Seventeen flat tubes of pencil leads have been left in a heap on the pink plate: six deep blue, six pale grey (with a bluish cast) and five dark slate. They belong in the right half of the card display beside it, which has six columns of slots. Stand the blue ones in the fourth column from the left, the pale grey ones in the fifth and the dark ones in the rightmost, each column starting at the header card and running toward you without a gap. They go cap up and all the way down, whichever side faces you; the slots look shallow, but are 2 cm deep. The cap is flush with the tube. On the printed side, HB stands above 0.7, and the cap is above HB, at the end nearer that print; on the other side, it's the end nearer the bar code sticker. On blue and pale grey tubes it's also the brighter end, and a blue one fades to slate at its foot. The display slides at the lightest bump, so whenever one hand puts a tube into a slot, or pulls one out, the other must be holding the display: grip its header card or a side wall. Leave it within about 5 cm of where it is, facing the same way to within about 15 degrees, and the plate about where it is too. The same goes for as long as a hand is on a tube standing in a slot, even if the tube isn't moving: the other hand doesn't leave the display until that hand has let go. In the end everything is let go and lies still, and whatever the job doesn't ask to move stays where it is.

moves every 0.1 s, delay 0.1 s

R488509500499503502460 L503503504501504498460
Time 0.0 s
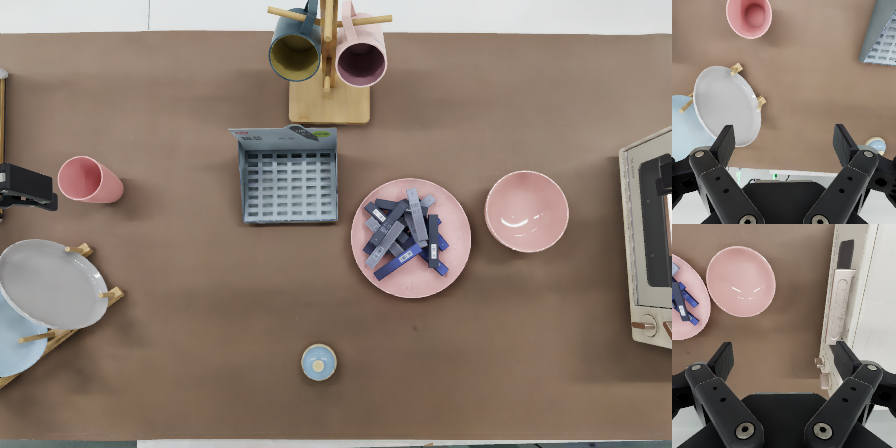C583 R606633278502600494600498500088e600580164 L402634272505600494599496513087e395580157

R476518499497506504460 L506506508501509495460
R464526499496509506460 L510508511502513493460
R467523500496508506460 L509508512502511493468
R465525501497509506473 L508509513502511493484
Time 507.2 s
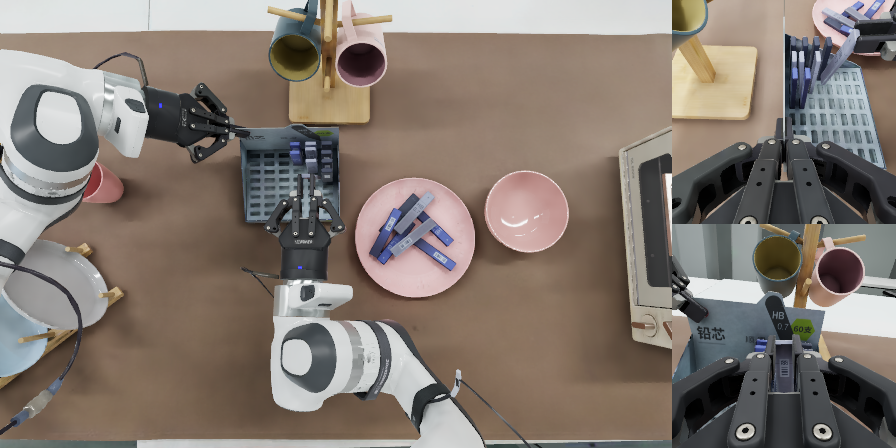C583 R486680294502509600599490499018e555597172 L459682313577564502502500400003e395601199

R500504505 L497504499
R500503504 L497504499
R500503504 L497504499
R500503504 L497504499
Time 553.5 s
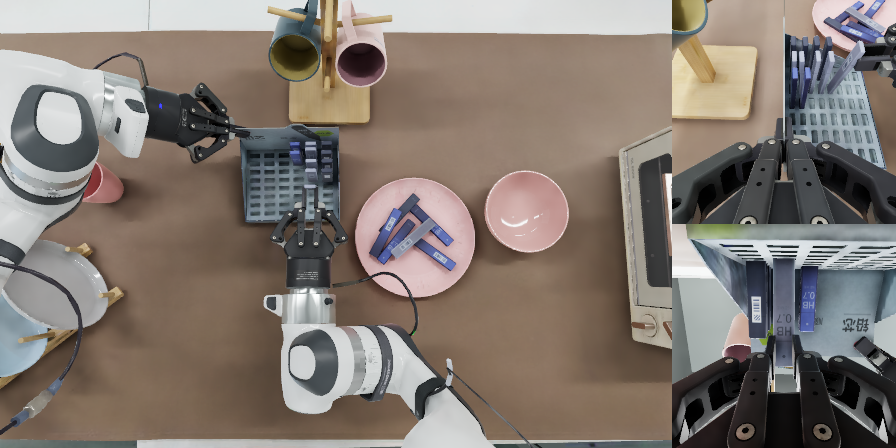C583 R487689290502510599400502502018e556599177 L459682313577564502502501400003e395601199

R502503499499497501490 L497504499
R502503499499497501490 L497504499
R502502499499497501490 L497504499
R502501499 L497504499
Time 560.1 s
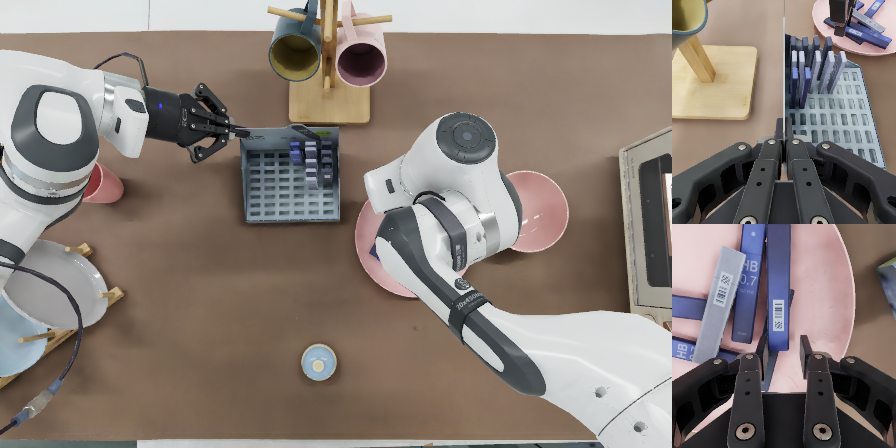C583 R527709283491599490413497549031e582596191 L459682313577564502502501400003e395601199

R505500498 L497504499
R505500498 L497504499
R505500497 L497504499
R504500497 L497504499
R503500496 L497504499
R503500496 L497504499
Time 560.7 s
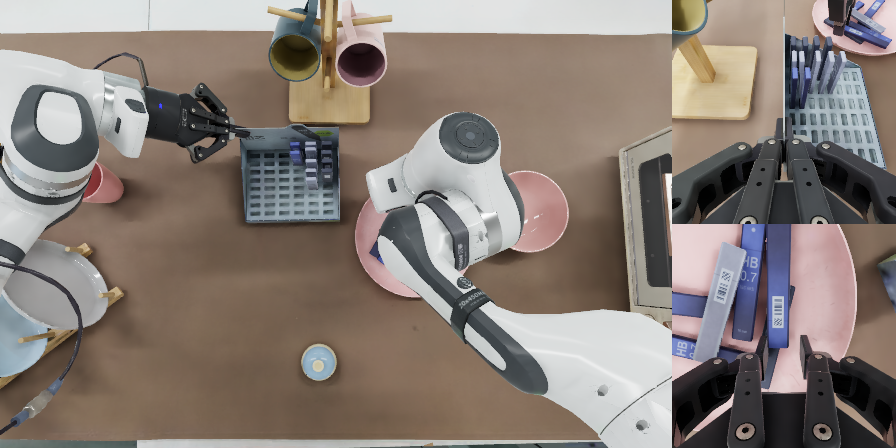C583 R527709284491599491413497549031e582596191 L459682313577564502502501400003e395601199

R503500496 L497504499
R503500496 L497504499
R503500496 L497504499
R502500497 L497504499
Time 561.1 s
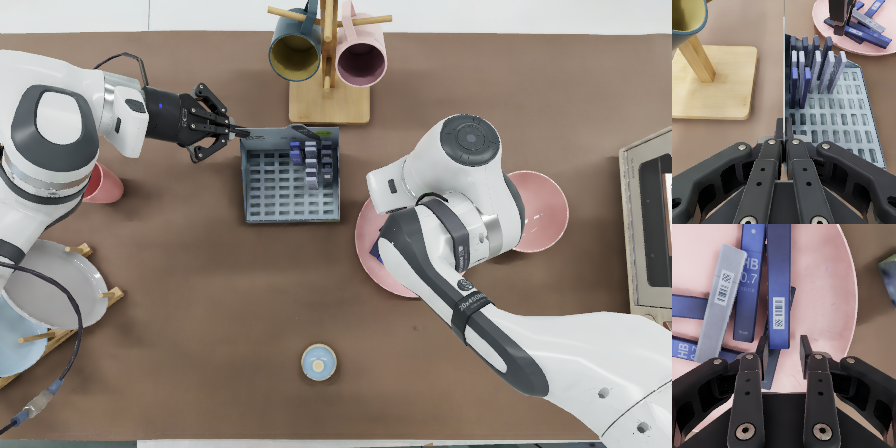C583 R527709283491599491413497550032e582595190 L459682313577564502502501400003e395601199

R502500499 L497504499
L497504499
L497504499
R501499502 L497504499
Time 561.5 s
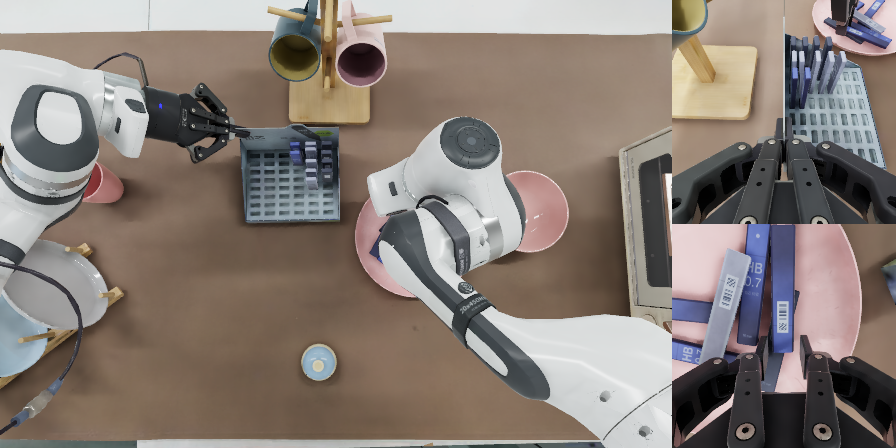C583 R528710282491599491414497550032e582595190 L459682313577564502502501400003e395601199

R501499502 L497504499
R501499502 L497504499
R501499502 L497504499
L497504499
L497504499
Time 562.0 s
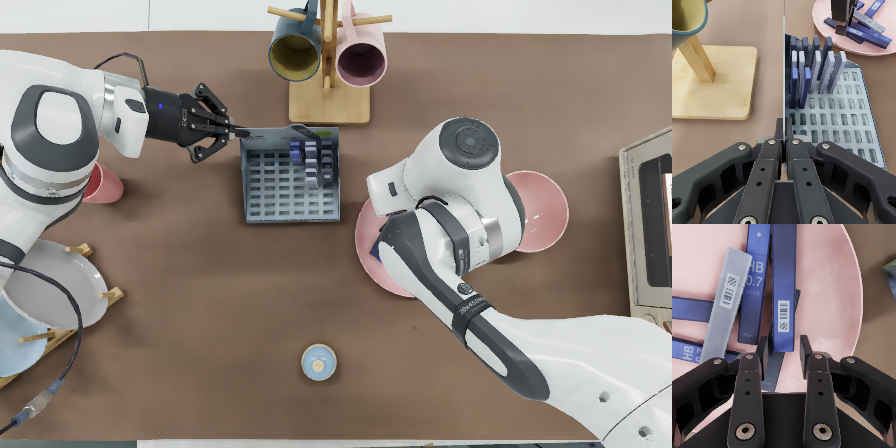C583 R528710282492599491413497550032e582595190 L459682313577564502502501400003e395601199

L497504499
R500499501500500500469 L497504499
R500499501500500500469 L497504499
R500499501500500500470 L497504499
R499501501500500500483 L497504499
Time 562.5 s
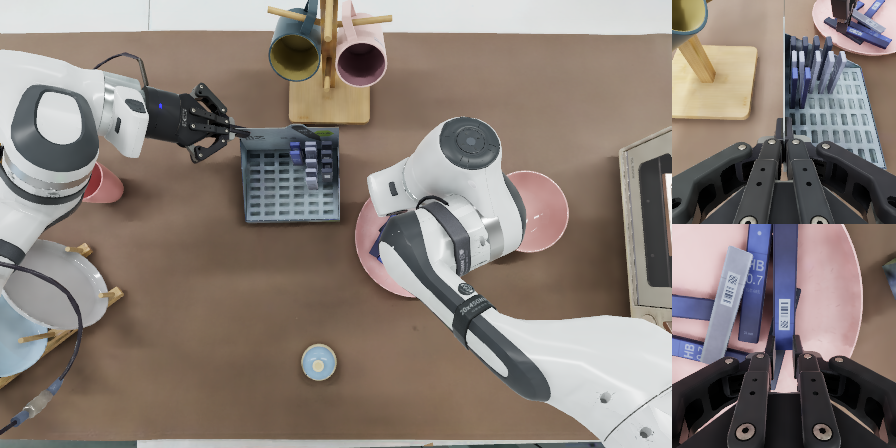C583 R528709283492599491413497550018e582595190 L459682313577564502502501400003e395601199

R499501501500500500483 L497504499
R499501501500500500483 L497504499
L497504499
L497504499
L497504499
L497504499
R499490501 L497504499
R499479501 L497504499
R495464499503497500490 L497504499
R492451495507495499490 L497504499
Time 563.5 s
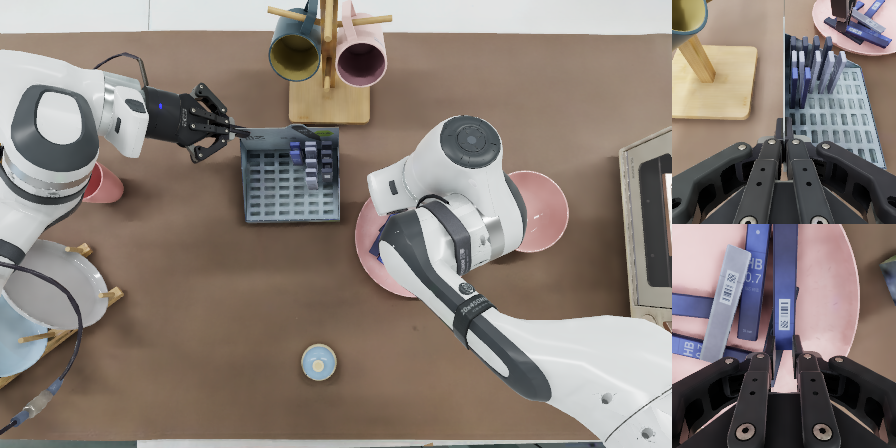C583 R528708283492599492413497550018e582594189 L459682313577564502502501400003e395601199

R487452489513491497490 L497504499
R483458484517488496490 L497504499
R480470479520487494490 L497504499
R479479476522486494490 L497504499
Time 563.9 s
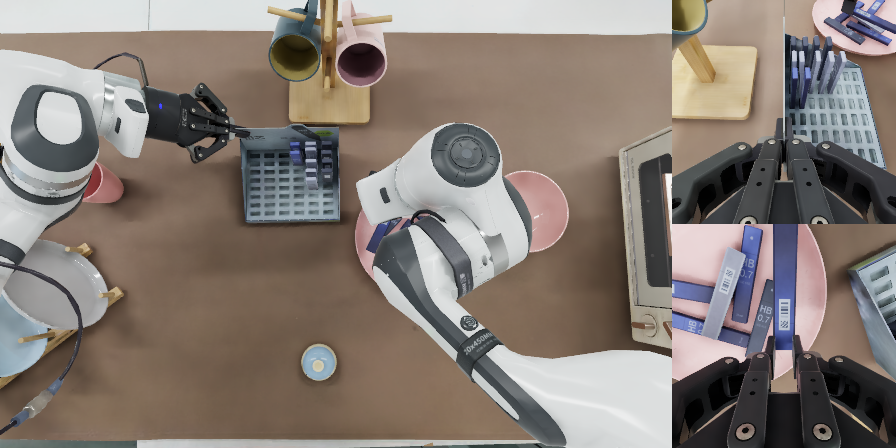C583 R523695284495600504409493541018e583590182 L459682313577564502502501400003e395601199

R480484475522486493490 L497504499
R482485476522486493490 L497504499
R483484477522486492490 L497504499
R483483479521486492490 L497504499
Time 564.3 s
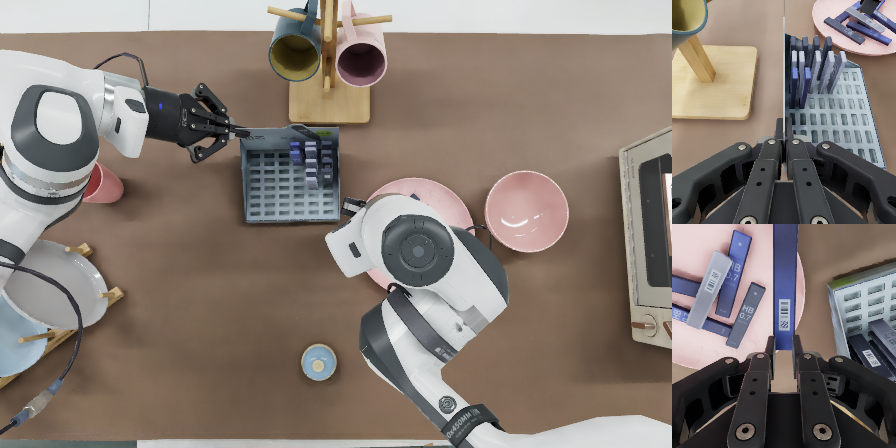C583 R515690280501596527404494526018e582586173 L459682313577564502502501400003e395601199

R483482479521487491490 L497504499
R483482480521487490490 L497504499
R483482481521488489490 L497504499
R482482481520488489490 L497504499
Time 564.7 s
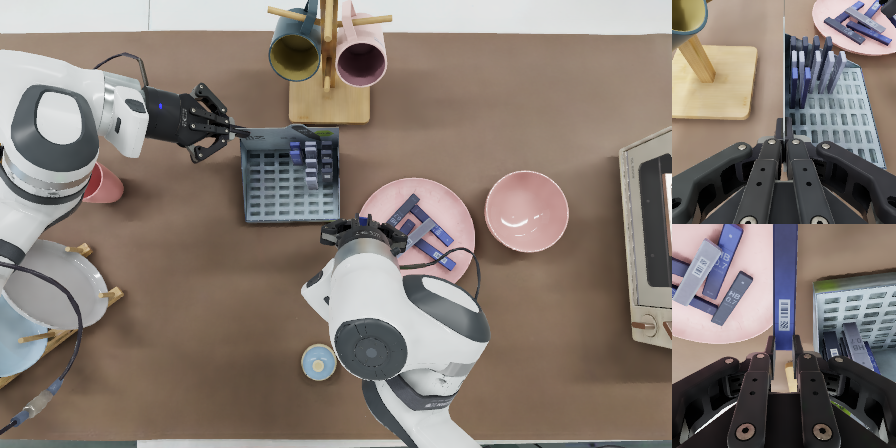C583 R509686276506587549401501511018e582583167 L459682313577564502502501400003e395601199

R482482482520488488490 L497504499
R484481482519489487490 L497504499
R485481482519491485490 L497504499
R485480482520492485490 L497504499
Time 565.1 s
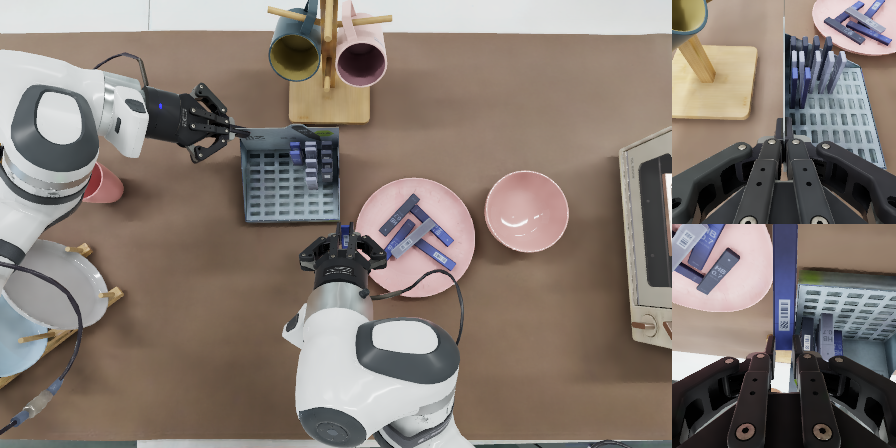C583 R501682272508573568401512499018e580583164 L459682313577564502502501400003e395601199

R484479482520492484490 L497504499
R483480483520492484490 L497504499
R482482484520493483490 L497504499
R482485485520494482490 L497504499
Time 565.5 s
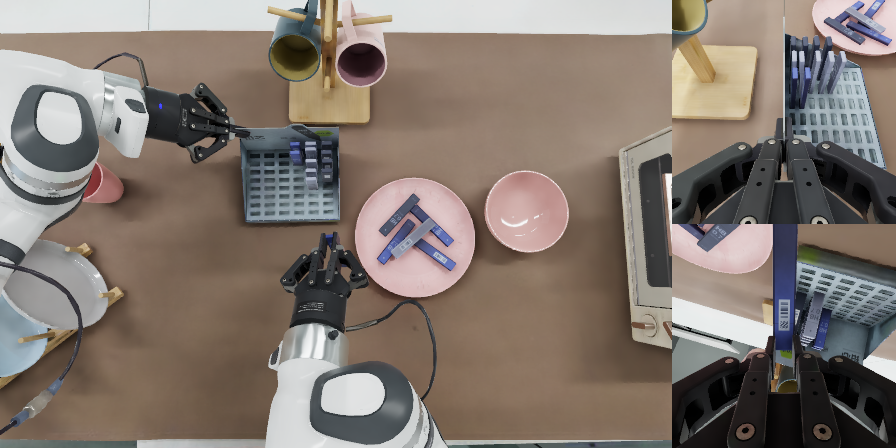C583 R495676268512555583405529494018e578583162 L459682313577564502502501400003e395601199

R487493489513497487490 L497504499
R487496491512497488490 L497504499
R487496495511498488490 L497504499
R487495496511498488490 L497504499
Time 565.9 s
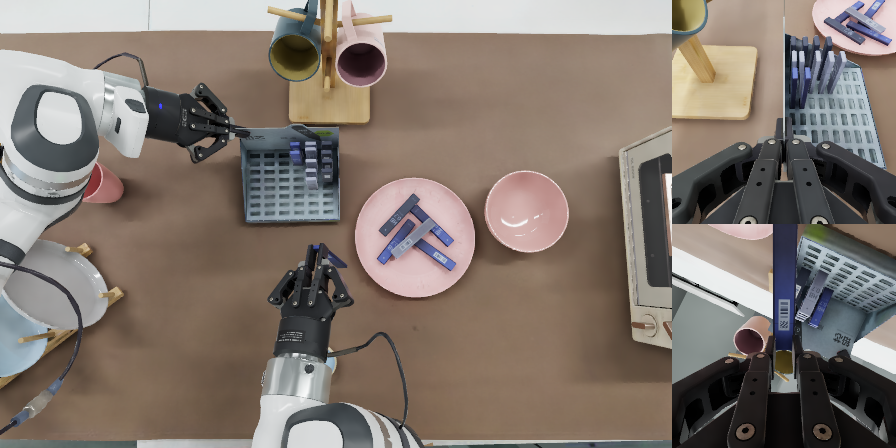C583 R491672264514539591410543495018e574584161 L459682313577564502502501400003e395601199

R488498497508499491490 L497504499
R488499497507499492490 L497504499
R489498499506500493490 L497504499
R489498499506500492490 L497504499
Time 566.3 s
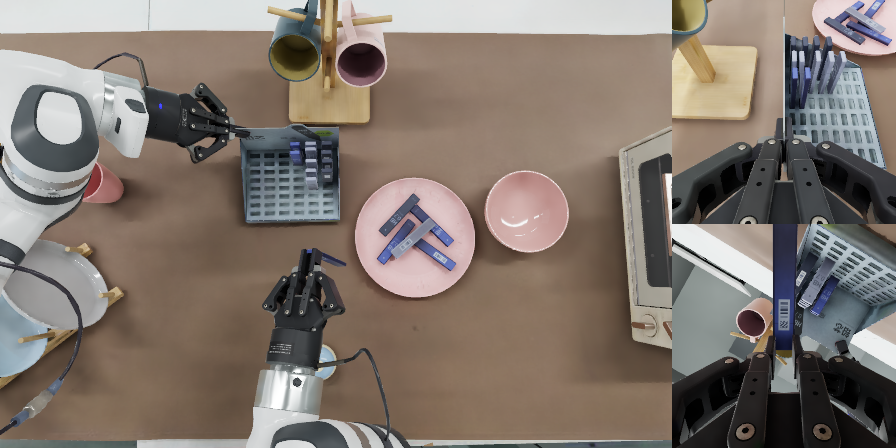C583 R488670262515529595414551498018e571585161 L459682313577564502502501400003e395601199

R488498498506500492490 L497504499
R488499497506499491490 L497504499
R488499498506499491490 L497504499
R491501499504500493490 L497504499
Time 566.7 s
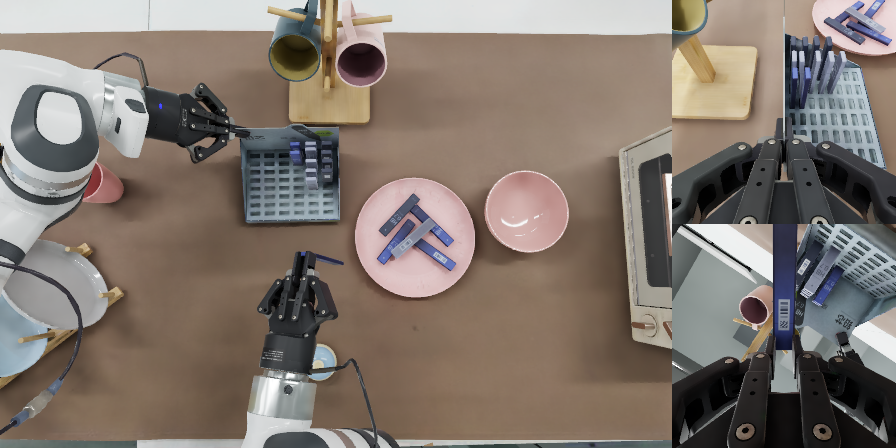C583 R486668261515521596416555501018e569586162 L459682313577564502502501400003e395601199

R493502501502501494490 L497504499
R495502502501501495490 L497504499
R496502502500501496490 L497504499
R497502502500501496490 L497504499
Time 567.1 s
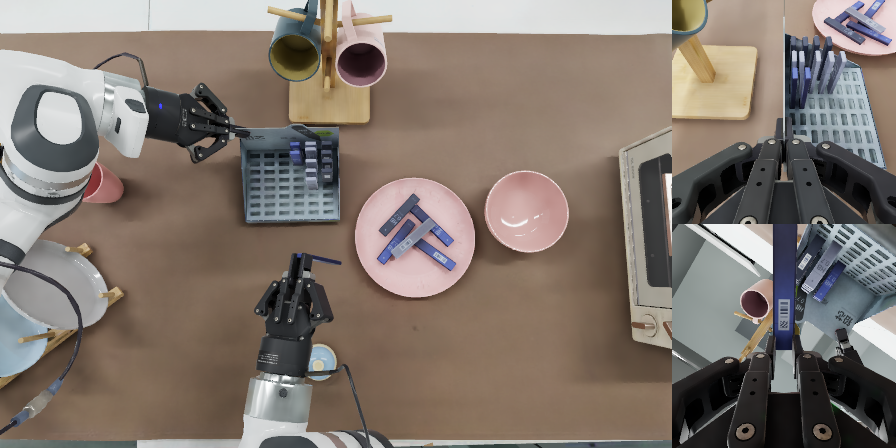C583 R485668260515518597418557502018e568587162 L459682313577564502502501400003e395601199

R497502501500500496490 L497504499
R497502501500500496490 L497504499
R497502501500500497490 L497504499
L497504499
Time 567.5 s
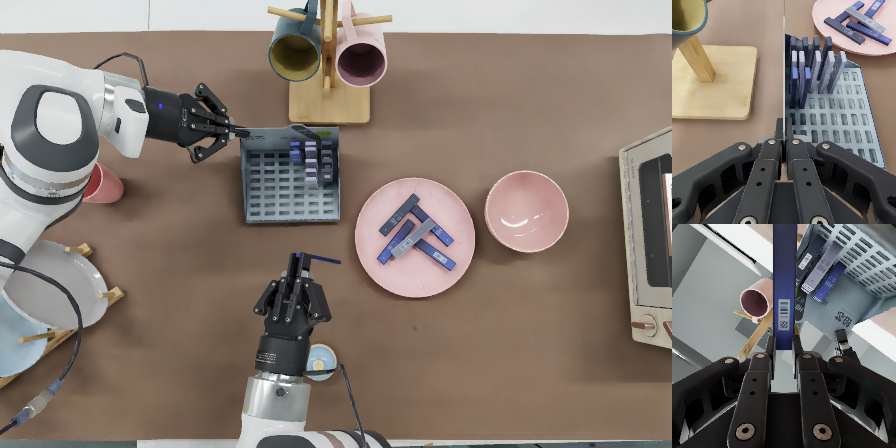C583 R484669261516518597419559503018e567587163 L459682313577564502502501400003e395601199

L497504499
L497504499
L497504499
R502499500 L497504499
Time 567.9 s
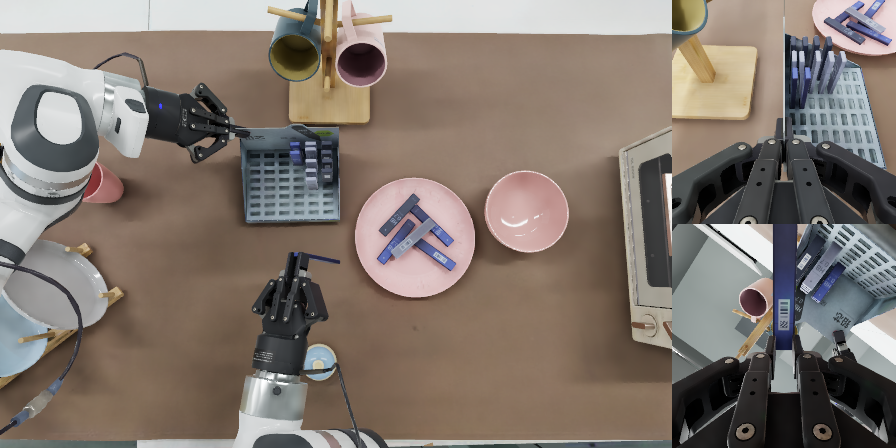C583 R484669261516518597420560503018e566588163 L459682313577564502502501400003e395601199

R502499500 L497504499
R502499500 L497504499
R502499500 L497504499
R502499500 L497504499
L497504499
L497504499
L497504499
L497504499
R498495509503499507490 L497504499
R495491519506498513490 L497504499
R493488529508497519490 L497504499
R491489534508496523490 L497504499
R490491536508496524490 L497504499
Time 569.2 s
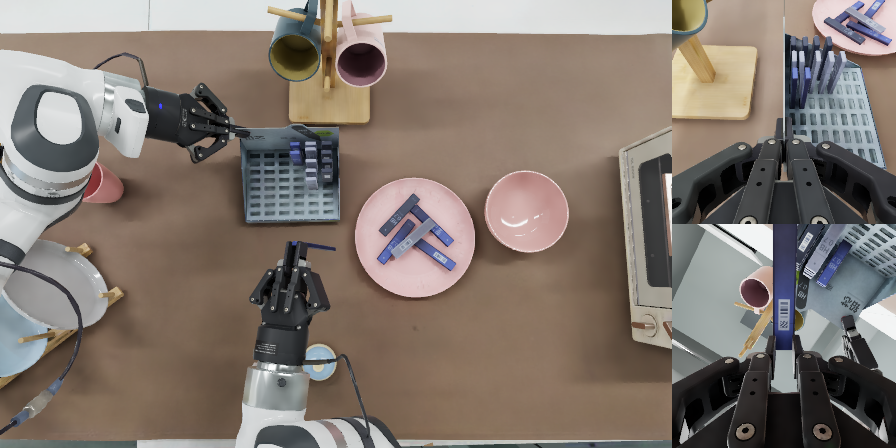C583 R483665266513512598414551505018e566588164 L459682313577564502502501400003e395601199

R489493537508496525490 L497504499
R487495538507495525490 L497504499
R486497539507495525490 L497504499
R486498541506494525490 L497504499
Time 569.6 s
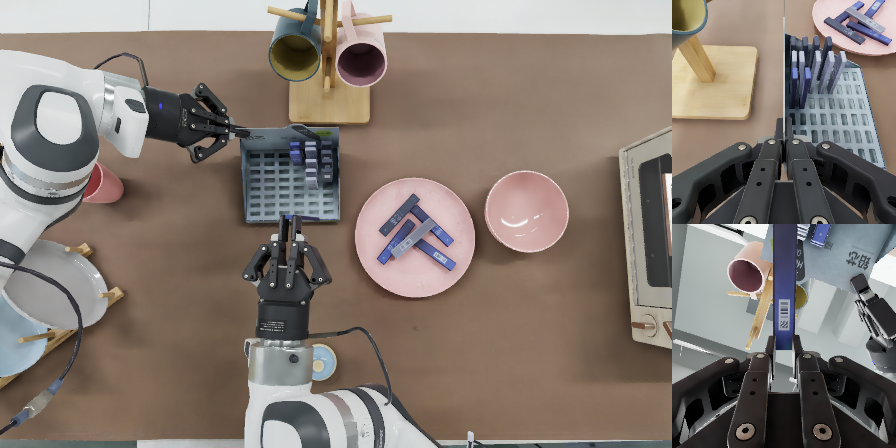C583 R481659275506503600405530505018e566589167 L459682313577564502502501400003e395601199

R486498541506494525490 L497504499
R489504541503496518490 L497504499
R492509541501498511490 L497504499
R493518537499499507490 L497504499
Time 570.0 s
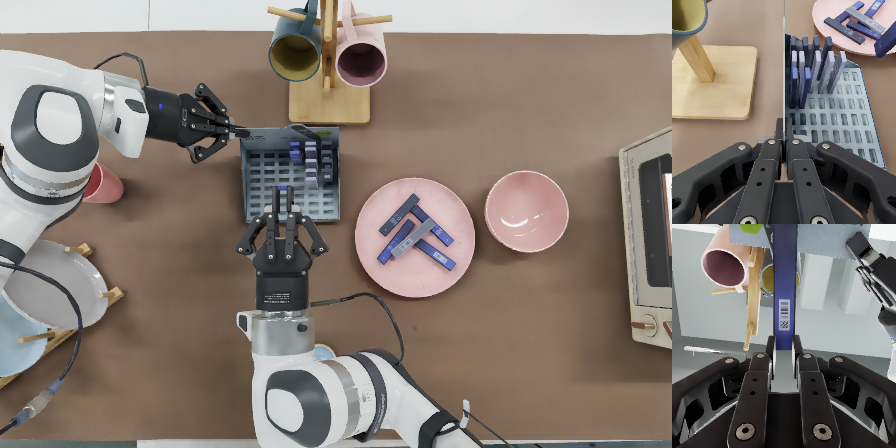C583 R479657285501496600401511501018e564591171 L459682313577564502502501400003e395601199

R493525534498499505490 L497504499
R494533527498499504490 L497504499
R494538522498499504490 L497504499
R495540517498499504490 L497504499
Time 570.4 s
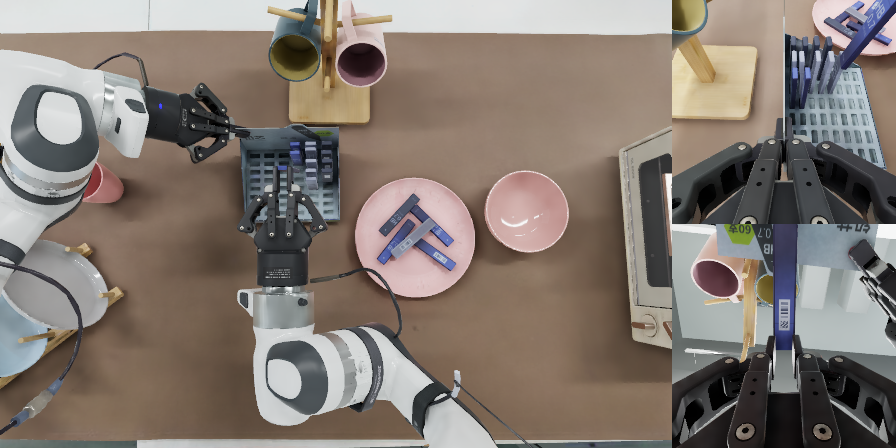C583 R478661293500496600400509501018e561595176 L459682313577564502502501400003e395601199

R496539515498500503490 L497504499
R497529513499500503490 L497504499
R499525512 L497504499
R500522511500501502490 L497504499
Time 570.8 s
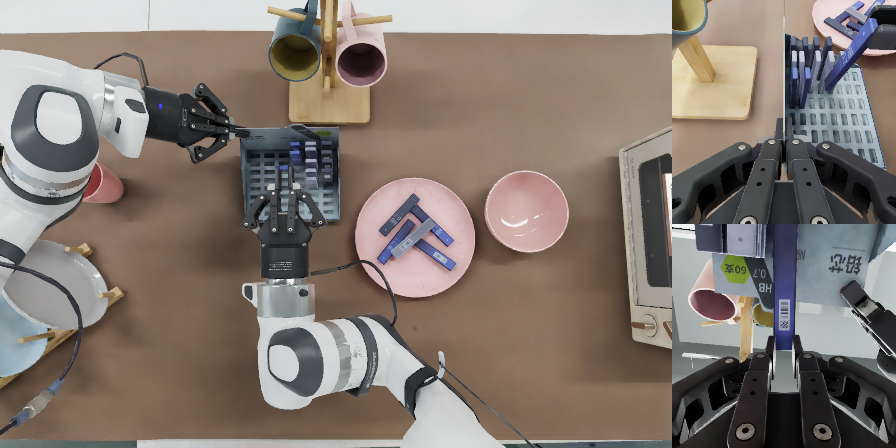C583 R478671295500497600401510500018e558599179 L459682313577564502502501400003e395601199

R500518510 L497504499
R501517510500501501490 L497504499
R500516509 L497504499
R501515509500501501490 L497504499
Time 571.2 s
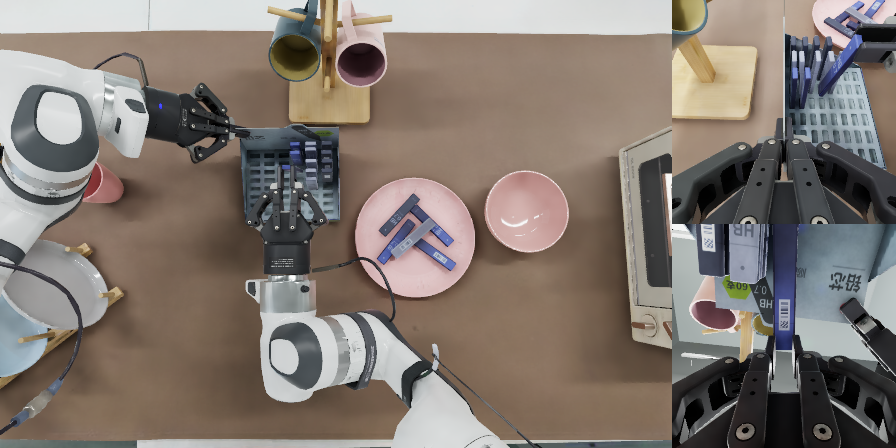C583 R479675297500497600401512500018e557601181 L459682313577564502502501400003e395601199

R501515508500501500490 L497504499
R500515508 L497504499
R500513508 L497504499
R499512507 L497504499
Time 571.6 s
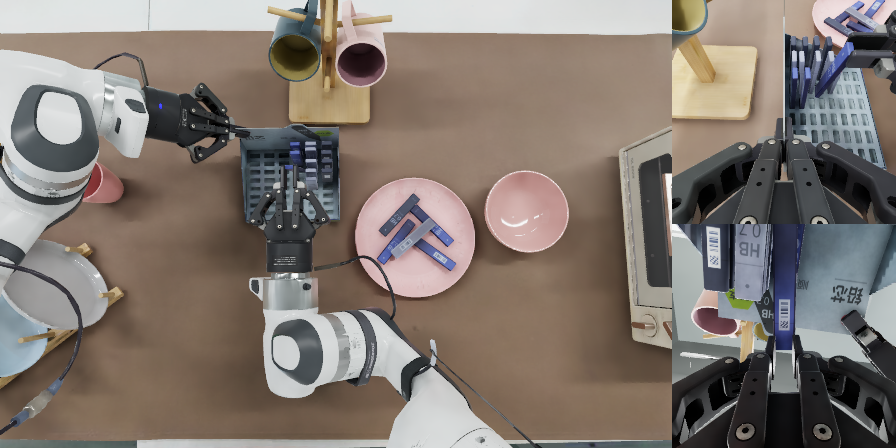C583 R479678297500497600401513501018e556603182 L459682313577564502502501400003e395601199

R499512507 L497504499
R498510506 L497504499
R498508506 L497504499
R498507506 L497504499
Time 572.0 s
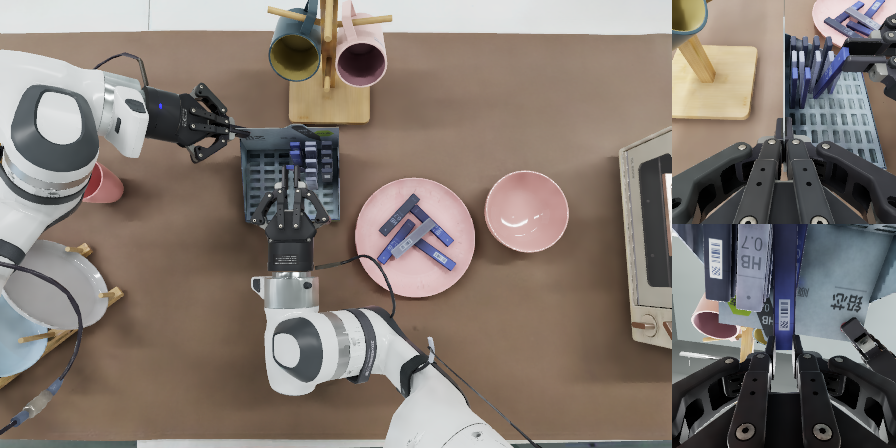C583 R480680298501498600401514501018e555603182 L459682313577564502502501400003e395601199

R498506505 L497504499
R498505505 L497504499
R499505504 L497504499
R500503502 L497504499
